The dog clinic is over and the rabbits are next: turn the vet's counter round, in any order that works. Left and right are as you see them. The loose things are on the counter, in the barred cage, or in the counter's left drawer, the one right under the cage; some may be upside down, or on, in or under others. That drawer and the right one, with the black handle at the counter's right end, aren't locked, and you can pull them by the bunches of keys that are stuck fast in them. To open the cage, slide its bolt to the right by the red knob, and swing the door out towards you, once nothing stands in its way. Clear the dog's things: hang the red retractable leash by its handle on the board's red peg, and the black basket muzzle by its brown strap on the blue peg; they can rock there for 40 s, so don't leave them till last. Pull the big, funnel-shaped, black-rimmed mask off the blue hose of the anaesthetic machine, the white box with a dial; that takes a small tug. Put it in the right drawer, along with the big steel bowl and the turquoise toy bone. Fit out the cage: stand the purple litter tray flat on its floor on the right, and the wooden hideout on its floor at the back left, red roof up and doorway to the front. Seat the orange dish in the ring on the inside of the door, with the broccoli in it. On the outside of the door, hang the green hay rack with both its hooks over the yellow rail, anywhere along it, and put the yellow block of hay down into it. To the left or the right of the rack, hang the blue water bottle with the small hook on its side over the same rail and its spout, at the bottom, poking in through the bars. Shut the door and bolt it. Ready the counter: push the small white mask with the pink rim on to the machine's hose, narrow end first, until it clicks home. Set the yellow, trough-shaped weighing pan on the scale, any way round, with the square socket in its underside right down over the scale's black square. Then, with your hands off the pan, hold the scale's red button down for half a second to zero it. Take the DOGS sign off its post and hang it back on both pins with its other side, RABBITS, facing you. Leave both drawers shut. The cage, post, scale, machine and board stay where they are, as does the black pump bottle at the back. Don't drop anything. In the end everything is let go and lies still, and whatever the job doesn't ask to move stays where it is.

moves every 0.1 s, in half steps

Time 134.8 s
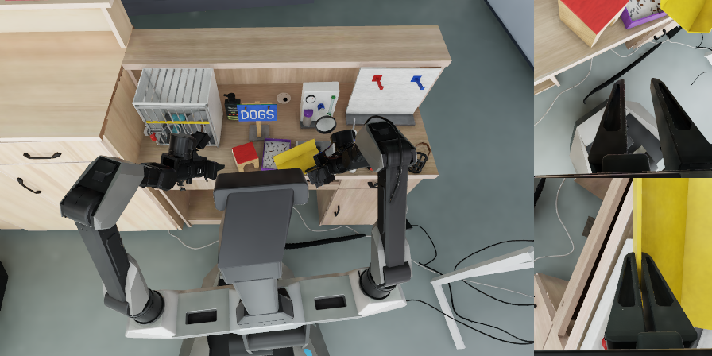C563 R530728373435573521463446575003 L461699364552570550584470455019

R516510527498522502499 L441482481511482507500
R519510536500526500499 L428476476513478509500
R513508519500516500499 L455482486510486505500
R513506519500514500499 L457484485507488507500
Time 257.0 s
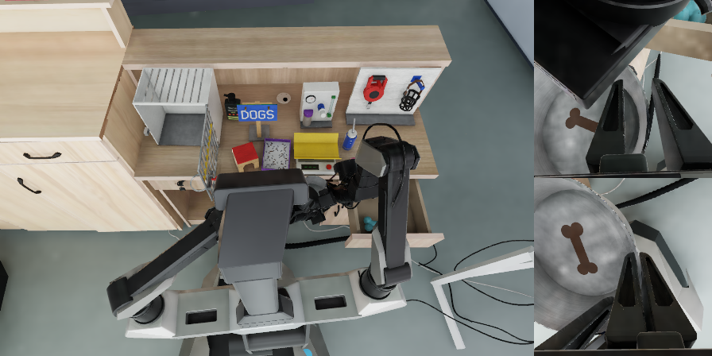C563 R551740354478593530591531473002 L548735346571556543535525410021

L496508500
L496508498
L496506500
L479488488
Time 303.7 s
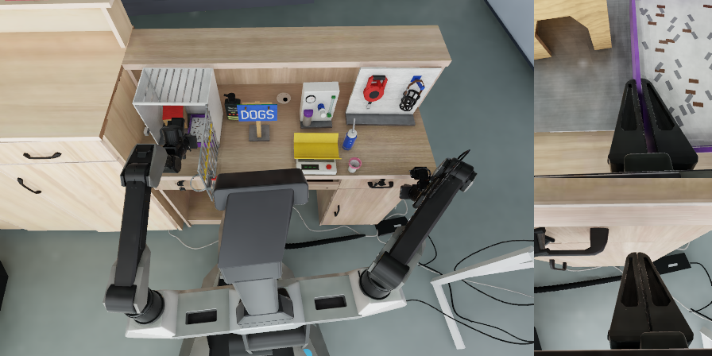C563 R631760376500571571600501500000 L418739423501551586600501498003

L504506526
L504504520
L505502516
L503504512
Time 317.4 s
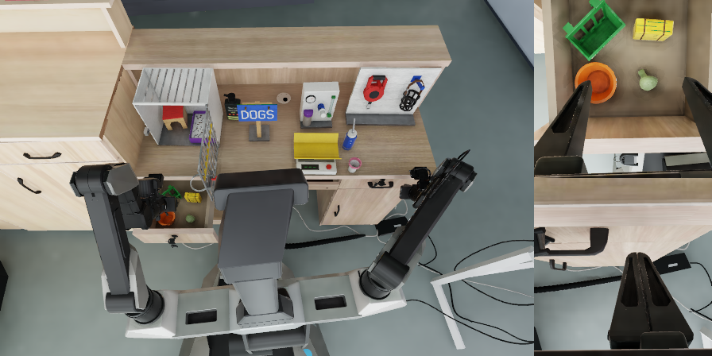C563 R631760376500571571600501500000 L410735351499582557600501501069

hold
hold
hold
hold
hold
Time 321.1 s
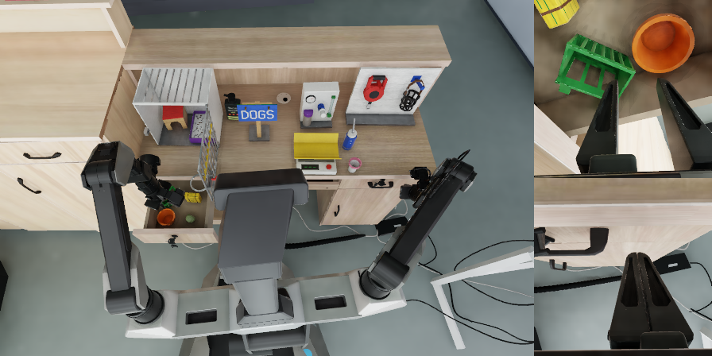C563 R631760376500571571600501500000 L401754354502600503462504408029

L494510502495528510500
L496508502498518506500
hold
hold
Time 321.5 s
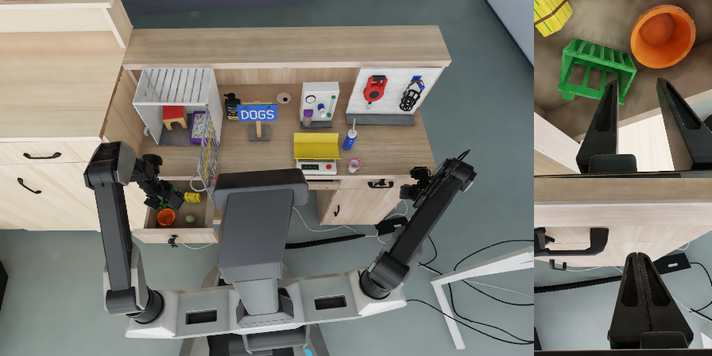C563 R631760376500571571600501500000 L400755355500600502453502412029

hold
L500524500
L500546498
L500562496
L498564496
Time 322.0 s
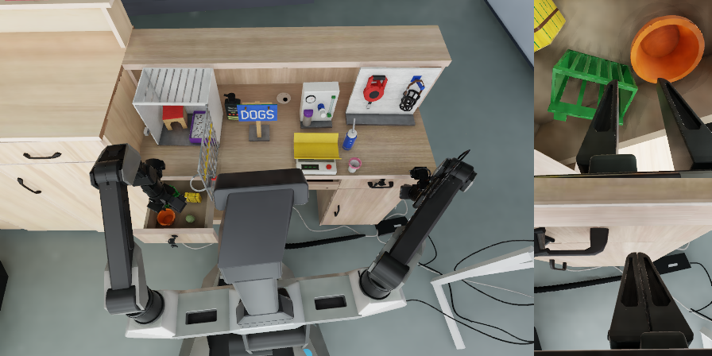C563 R631760376500571571600501500000 L401764354500600501453501412029

L498560498
L498558498
L498546498
L500536500
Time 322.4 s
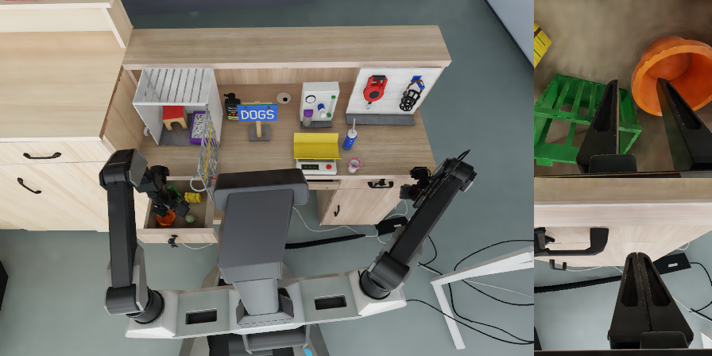C563 R631760376500571571600501500000 L401774353500600501453501412029

L500518500500500500471
L498506504500500500471
L498500502500500500486
L498500504500500500493
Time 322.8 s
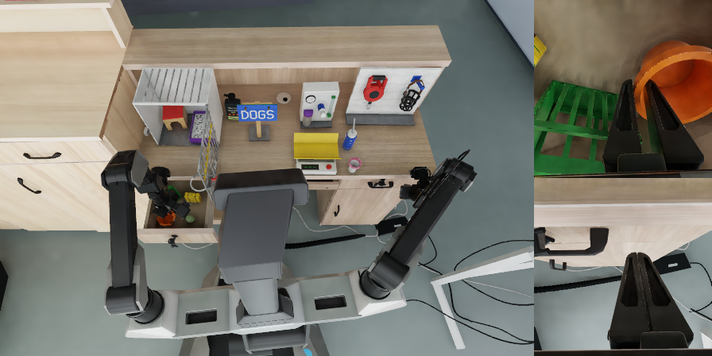C563 R631760376500571571600501500000 L401775353500600500452500412008

L500500502502500500493
L500500504502500500493
L494482498
L489464489
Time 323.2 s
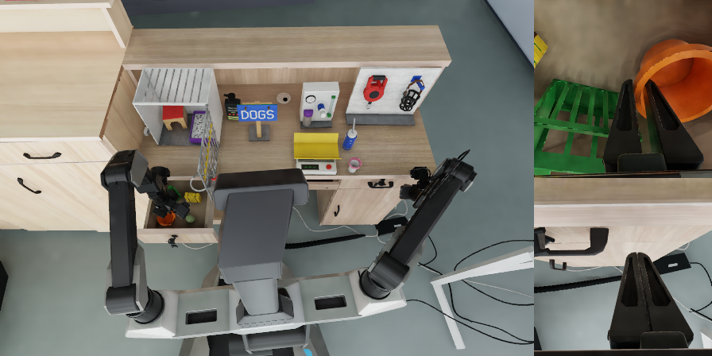C563 R631760376500571571600501500000 L401774353500600501452500412007

L491448491
L494442496
L498464498
L500488496
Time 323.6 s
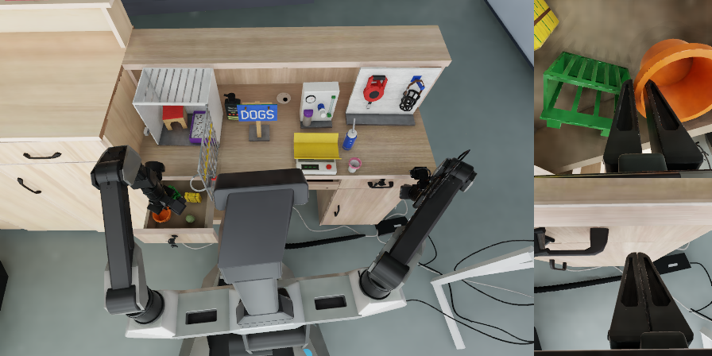C563 R631760376500571571600501500000 L399765354499600503452502412007

L500500494
L501502492
L500500494
L500500494
L500500496
hold
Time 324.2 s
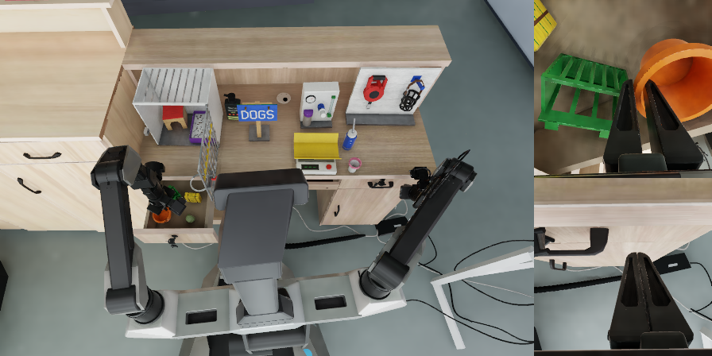C563 R631760376500571571600501500000 L400765353499600502452501412007

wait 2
L506484500500488500494
L512466503500476500494
L517448509500468500494
L521438514502464498494
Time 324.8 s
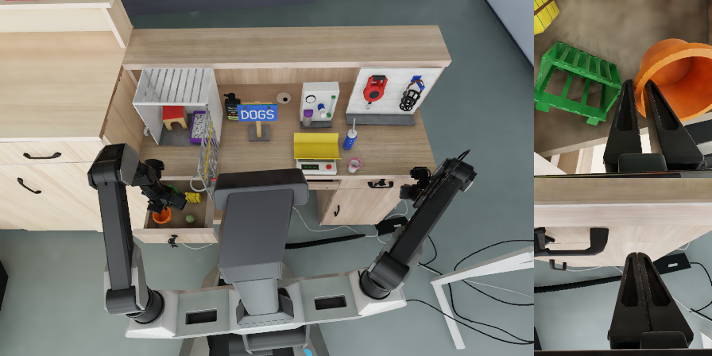C563 R631760376500571571600501500000 L401759352500600499471499404007

L523438516502466498494
L523436516502464498494
L525438516502464498494
L525436516502466498494
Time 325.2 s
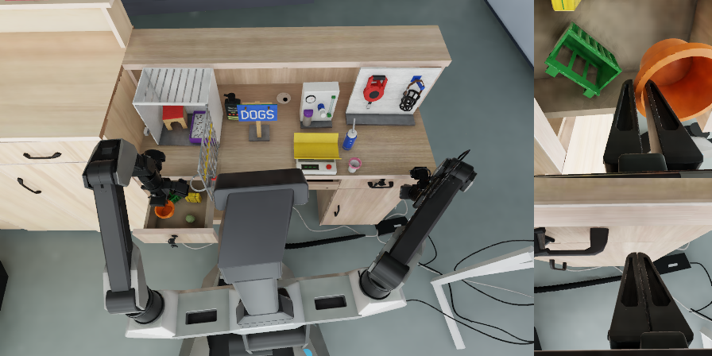C563 R631760376500571571600501500000 L405747354501600499498499400007

L523438516502464498494
L523438516502464498494
L523442516502464498494
L525446516502464498494
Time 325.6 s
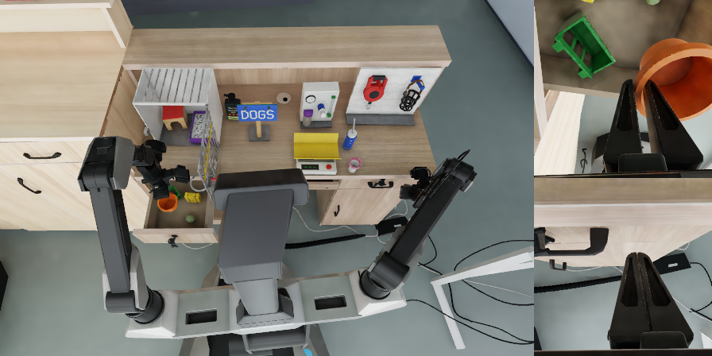C563 R631760376500571571600501500000 L409736355502600499526498404007

L525452516502464498494
L525456516502466498494
L523462516502466500494
L523466516502464500494
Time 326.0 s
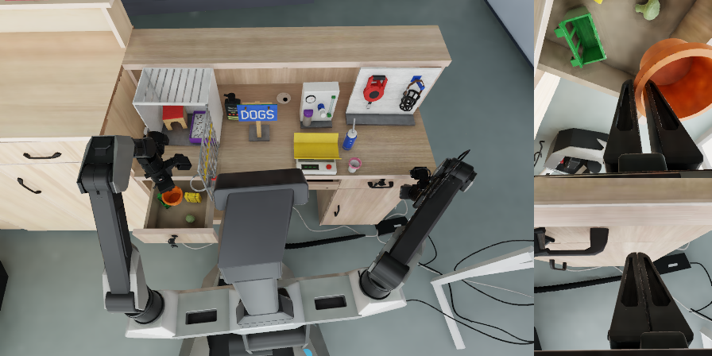C563 R631760376500571571600501500000 L413728357503600499552498415007

L525472516502464498494
L525476518502464498494
L525480518500464498494
L525484518500464498494
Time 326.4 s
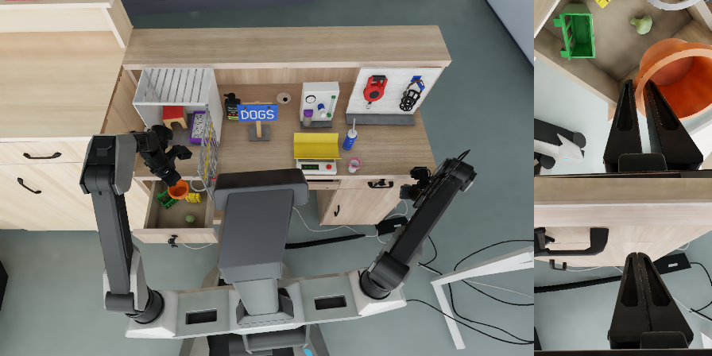C563 R631760376500571571600501500000 L417724360504600500574497433007

L525492516500464500494
L525500516500466500494
L525504516498466500494
L523506516498464500494
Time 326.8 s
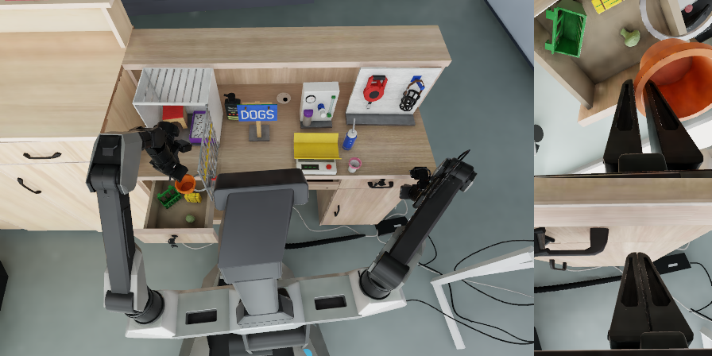C563 R631760376500571571600501500000 L421723362504600500588496452007

L525508516500464500494
L525506516500466498494
L515504511500480498494
L513504511500484500494
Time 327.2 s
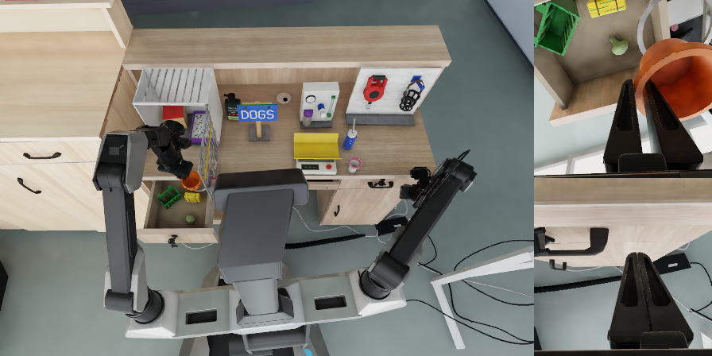C563 R631760376500571571600501500000 L424725365504600500597496475007

L515504511500478500494
L517504511500478500494
L511502507500488500494
L511502509500488500494
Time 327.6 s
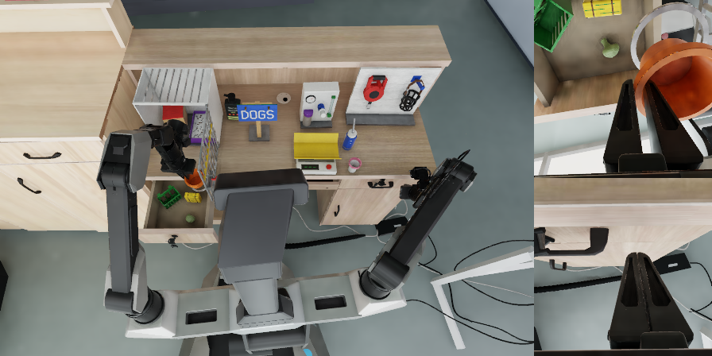C563 R631760376500571571600501500000 L427726366505600500599495488007

L513502509500480500494
L515504511500478500494
L509502507500490500494
L506500504
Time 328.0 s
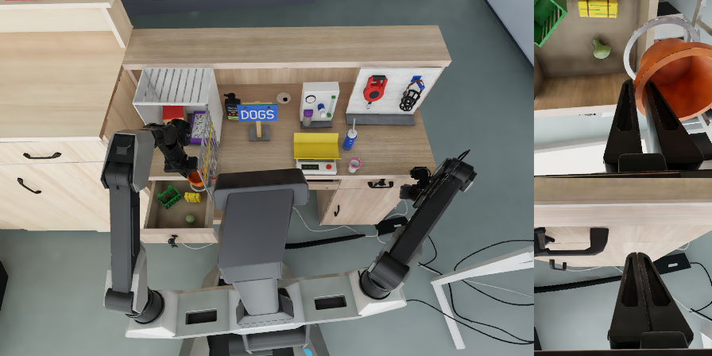C563 R631760376500571571600501500000 L428726367505600500600495499007

L502498502
L502498502
L504498502
L504500502
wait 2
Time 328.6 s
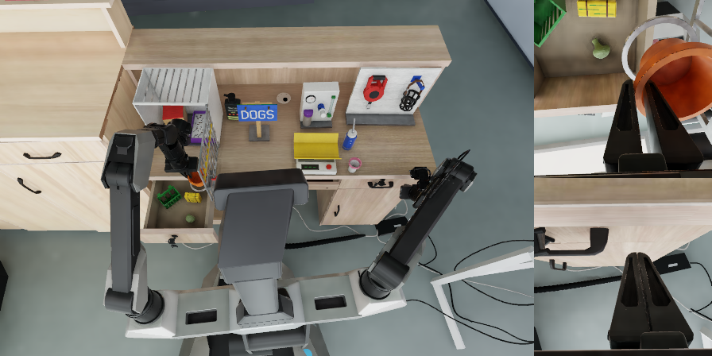C563 R631760376500571571600501500000 L429726367505600500600495499007

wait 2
L498514500500500498494
L498526500
L496524496
L498524494498500498494
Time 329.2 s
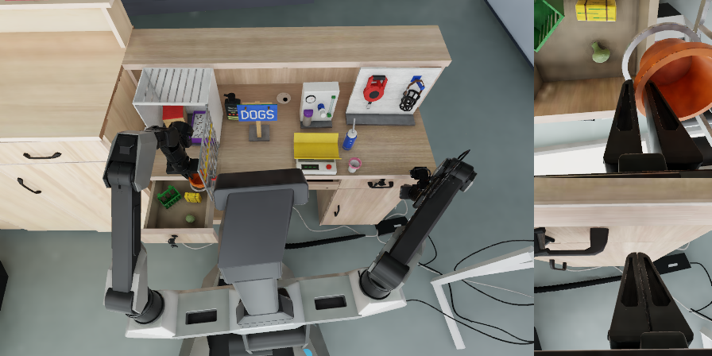C563 R631760376500571571600501500000 L429730368505600500600495499007

L498522496
L498520496
L498516498500500496494
L496516498
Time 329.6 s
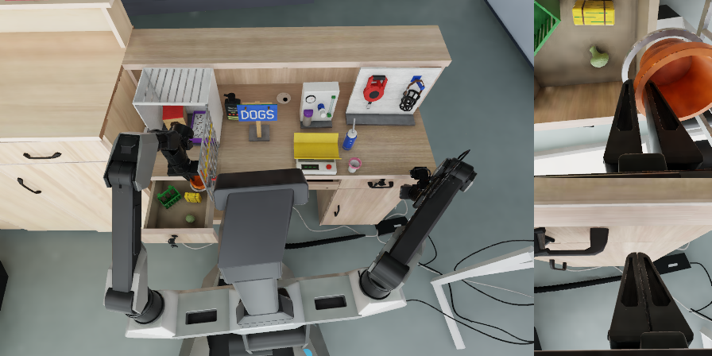C563 R631760376500571571600501500000 L429733368506600501600494498007

L496518498
L498518496
L500516496
L500510498
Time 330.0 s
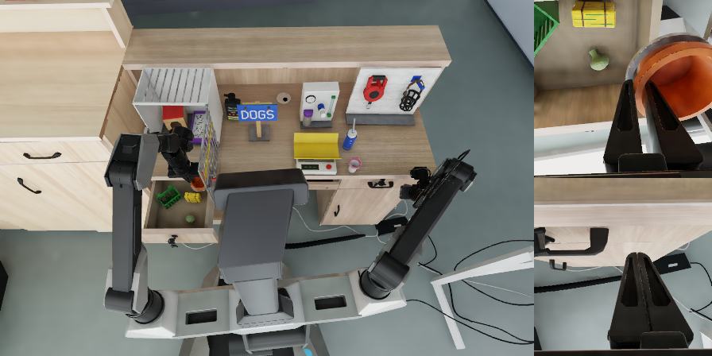C563 R631760376500571571600501500000 L429735368507600501600493498007

L500504498
hold
hold
L500502498498500500514
L500502498498500500514
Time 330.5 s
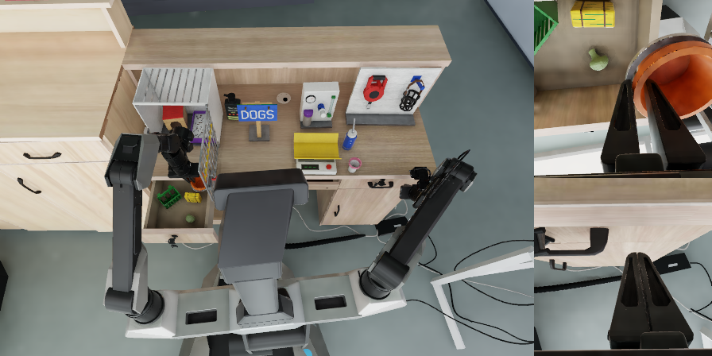C563 R631760376500571571600501500000 L429736367507600501600493498014

L498502500500500500510
hold
hold
hold
L498470500
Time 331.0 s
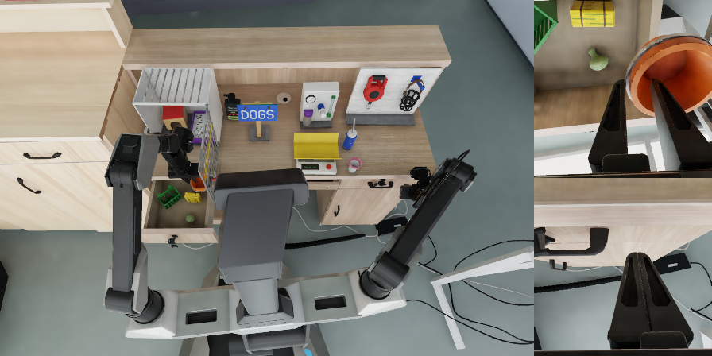C563 R631760376500571571600501500000 L429736367507600500600493498019

L496440500
L484434499504496498538
L472446494508494499538
L462492471508490499523
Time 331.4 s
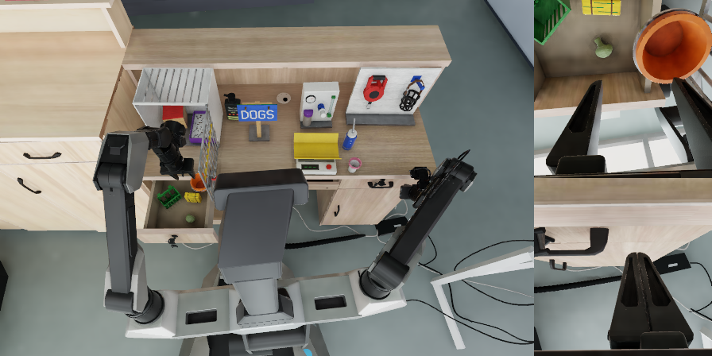C563 R631760376500571571600501500000 L426726366507600502600493500052

L463530459508488497505
L468542453504490498500
L474548454502488498500
L479552456502488496500
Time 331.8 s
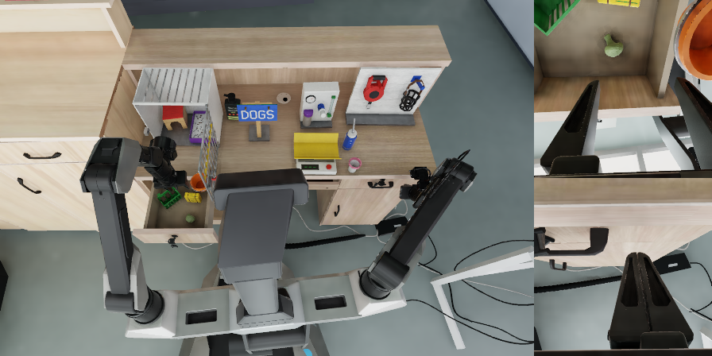C563 R631760376500571571600501500000 L419734358509599509599491507057

L480558454500486496500
L486538469500490498500
L492544473496492496500
L498558478495490494500
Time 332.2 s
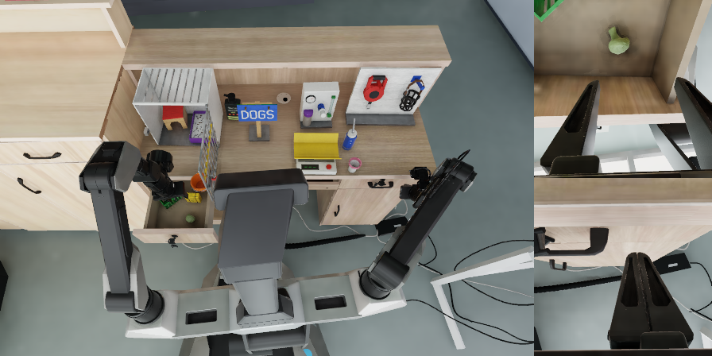C563 R631760376500571571600501500000 L417743353511599510598488514057

L494564473495488494500
L498552474494492496500
L499540482494492496500
L503534490496494496500
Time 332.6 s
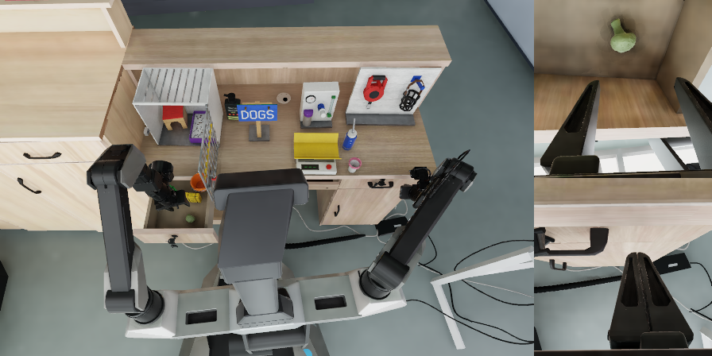C563 R631760376500571571600501500000 L417753349514599507597485520057

L499532492496494498500
L501528490496496498500
L501520492498496498500
L500516494
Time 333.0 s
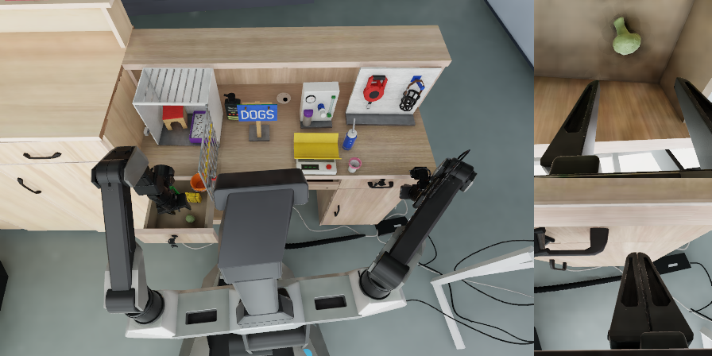C563 R631760376500571571600501500000 L417757348514599506596485522057

L500516494498496498500
L502516494
L502516494498496498500
L502512496
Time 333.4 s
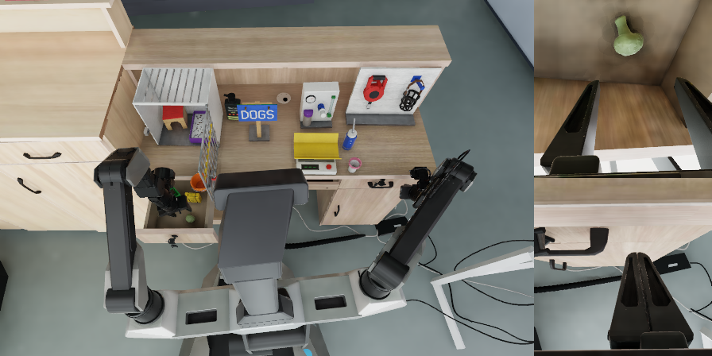C563 R631760376500571571600501500000 L417760347515599505596484524057

L500506498
hold
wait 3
L504522500
L506544502
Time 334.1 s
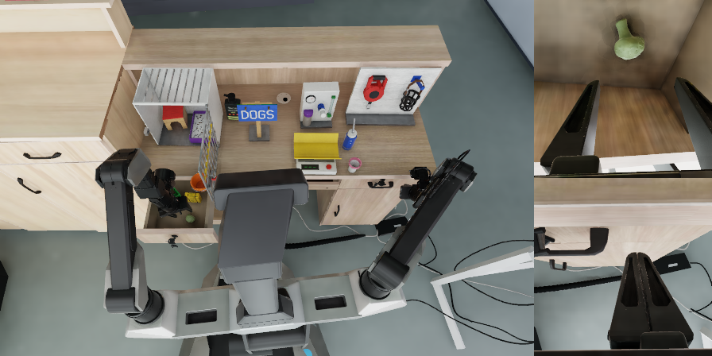C563 R631760376500571571600501500000 L417763347516599505595483525057

L510560497
L510562501
L510560503
L510554503
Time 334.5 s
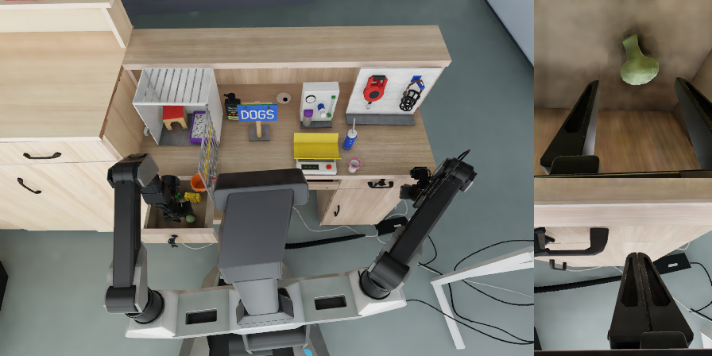C563 R631760376500571571600501500000 L418775347516599505595484526057

L508534503
L506524502
L506524504
L506516504500502500460
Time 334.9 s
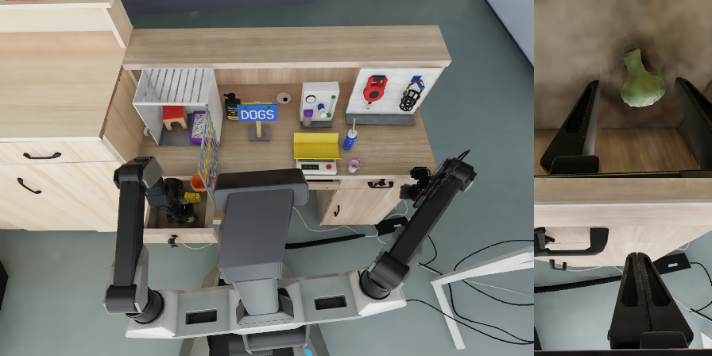C563 R631760376500571571600501500000 L418780347516599505595483526050

L504508500500502500460
L502502502500502500460
L502500502500502500469
L504500502500500500469
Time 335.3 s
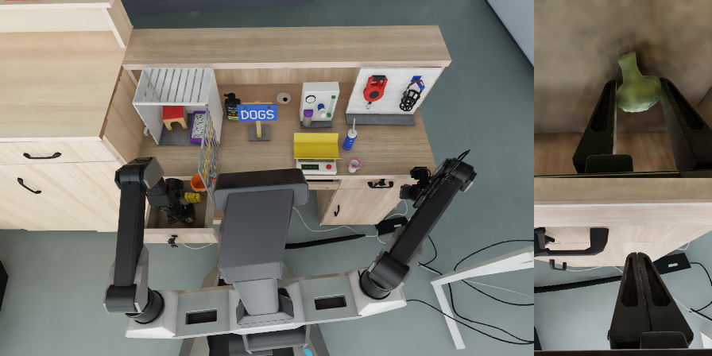C563 R631760376500571571600501500000 L419781347516599505595483526032

L502500500500500500469
L502474500
L500450500
L502458502
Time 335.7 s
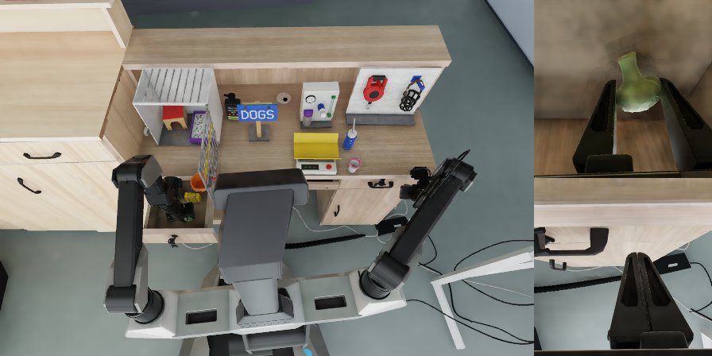C563 R631760376500571571600501500000 L419776348516599505595483526032

L502482504
L500500496
L500502494
L500502496
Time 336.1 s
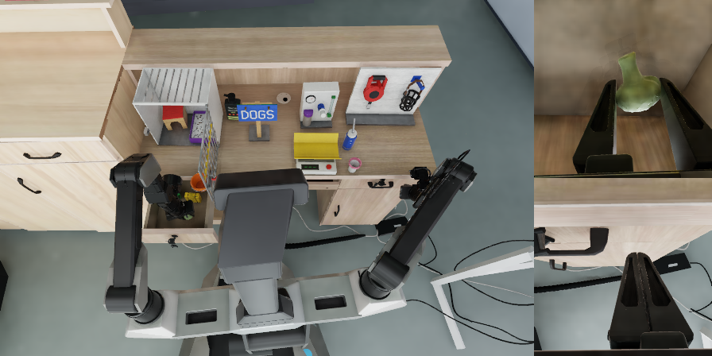C563 R631760376500571571600501500000 L419774348516599506595483525032

L500500496
hold
hold
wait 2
L498468502497494492490
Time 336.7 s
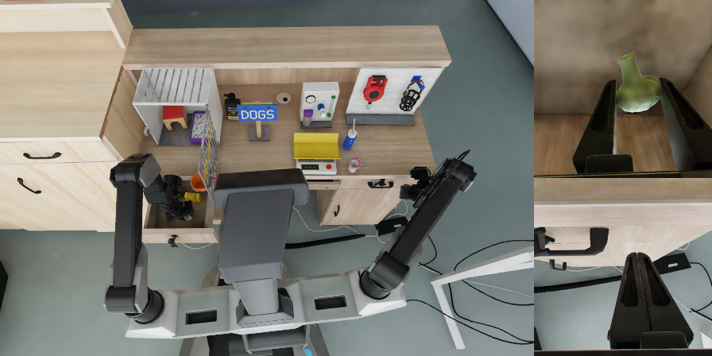C563 R631760376500571571600501500000 L419774347517598504595482526032

L496436504495486486490
L493402511496480480490
L487388507496476478490
L492390505494474477490
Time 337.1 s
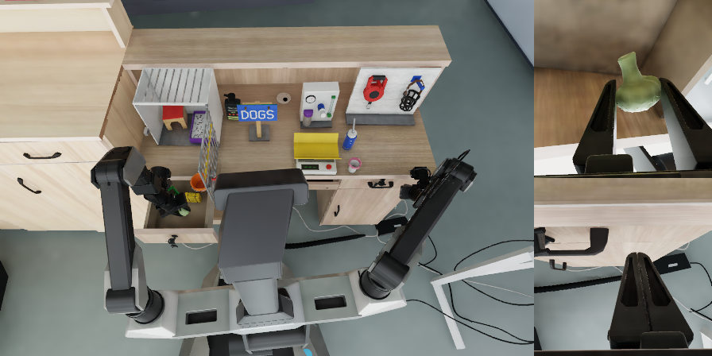C563 R631760376500571571600501500000 L420756346531595502587471540032

L498394506494474477490
L505406514492474477490
L508414523492472477490
L515426533492472479490
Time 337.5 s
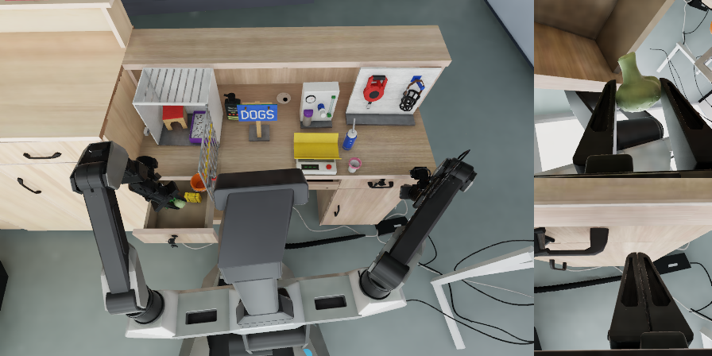C563 R631760376500571571600501500000 L422738348547588501571461559032

L519436536489472481490
L526448546487474483490
L534458553485476483490
L540472555487480485490
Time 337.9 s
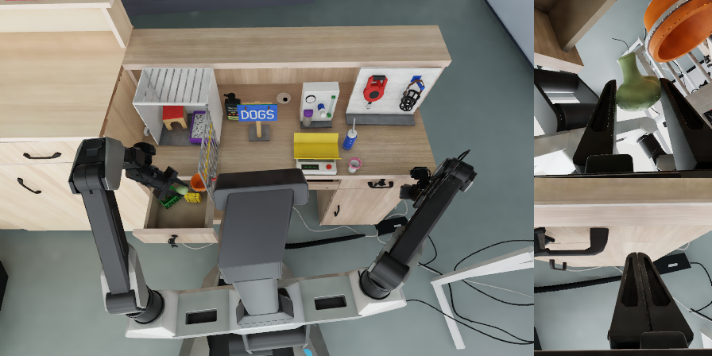C563 R631760376500571571600501500000 L427728356557582503552461576031

L538486545487484489490
L533492537489488491490
L520494526494492496490
L516496521496494496490
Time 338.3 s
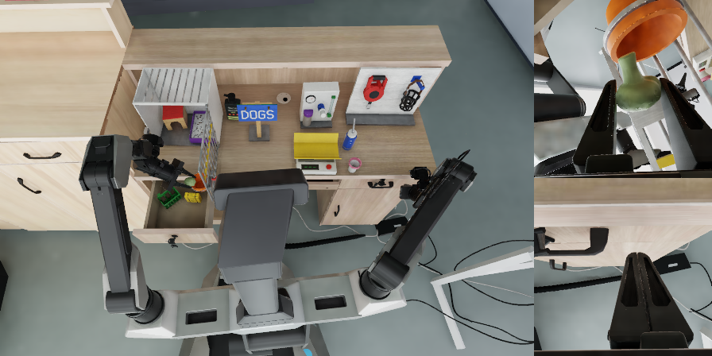C563 R631760376500571571600501500000 L433726362562579502543465583031

L518496520494494496490
L519498518494496496490
L515498515496496498490
L511498513498496498490
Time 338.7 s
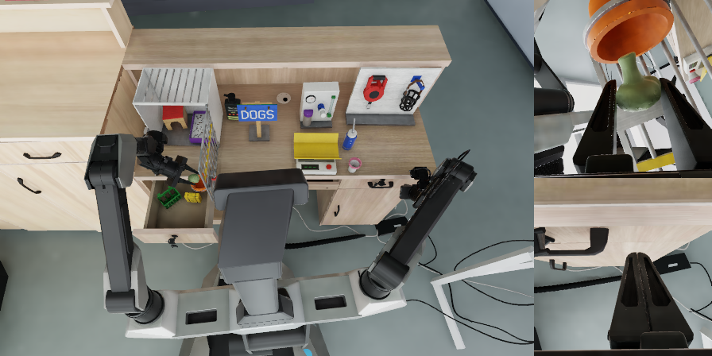C563 R631760376500571571600501500000 L436726365563577501539467586031

L511498513498498498490
L513498513496496496490
L513498513496496496490
L507500509
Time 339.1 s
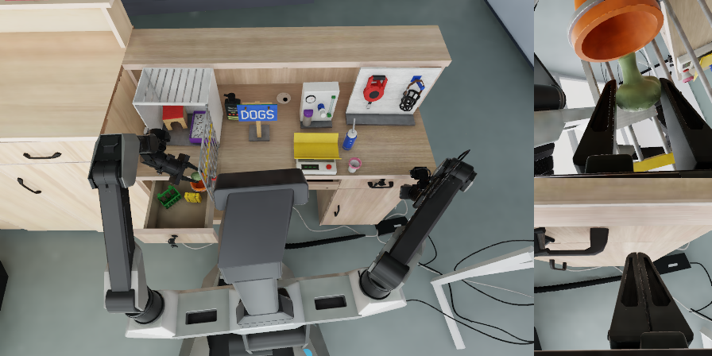C563 R631760376500571571600501500000 L438726367565576500536469588031

L504500504
hold
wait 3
L500510502
L498522500
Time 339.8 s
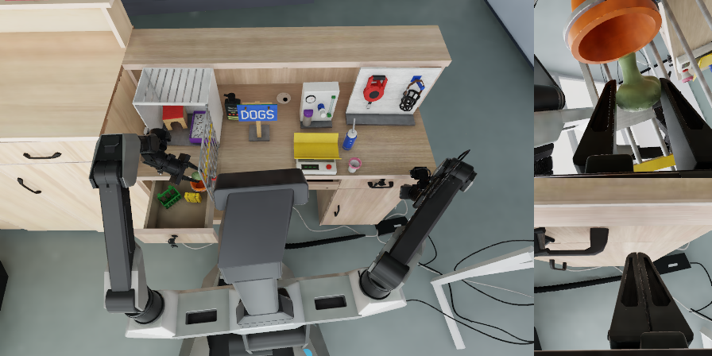C563 R631760376500571571600501500000 L438726367565576501536469588031

L498518500
L498518498
L498516500
L498518500
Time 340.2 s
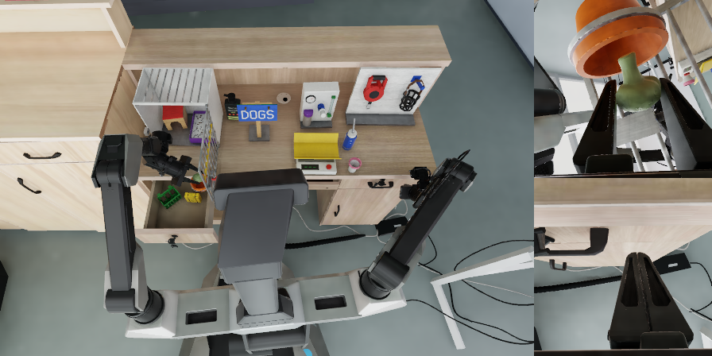C563 R631760376500571571600501500000 L438730367565576500536469588031

L498512498
L498512498
L498514500
L498516500
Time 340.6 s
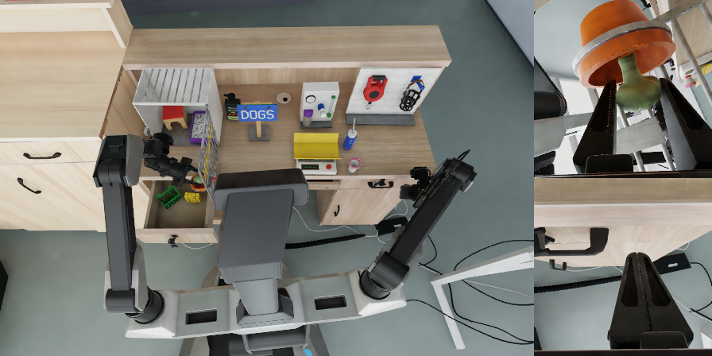C563 R631760376500571571600501500000 L438732367565576500536469588031

L498516498
L498510498
hold
hold
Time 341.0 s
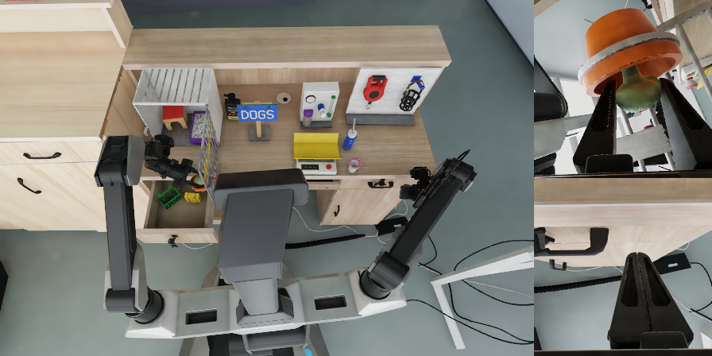C563 R631760376500571571600501500000 L438734367565576500536469588031

hold
L500500502500502500514
L500500500500502500509
L500500500500500500506
hold
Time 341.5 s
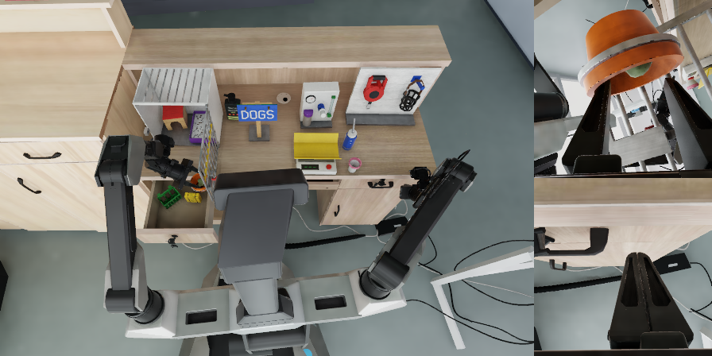C563 R631760376500571571600501500000 L438734367565576500536469588040

hold
hold
L480478500
L462456501
L452438492500498506500
